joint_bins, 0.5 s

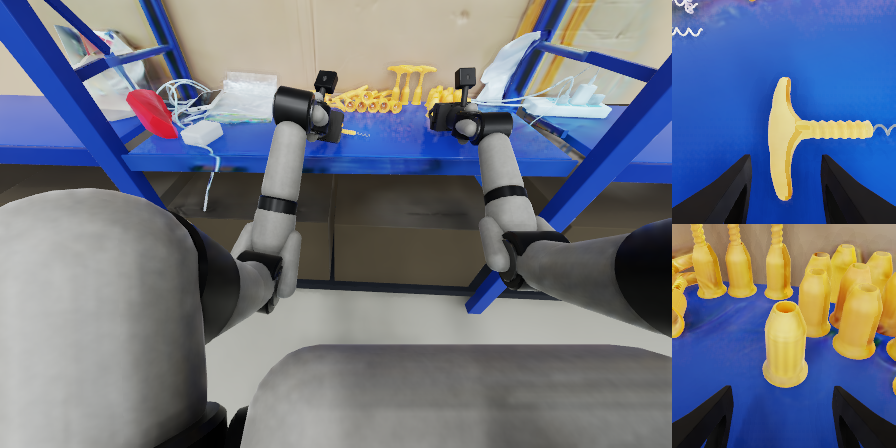R joints -32 5 9 -83 8 36 -12, 786 -243 26, 97 11 -23, 11 -99 0, 53. L joints -24 -3 -6 -114 -2 75 -17, 684 71 19, 81 -32 -50, -37 -93 0, 37. Torso joints 280. Base. Camera 64 62 288, 71 0 -71, 0 -100 0

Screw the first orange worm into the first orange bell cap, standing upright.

113 118 129 156 121 116 136 154 128 128 128 128 128 128 128 104 128 128 128 128
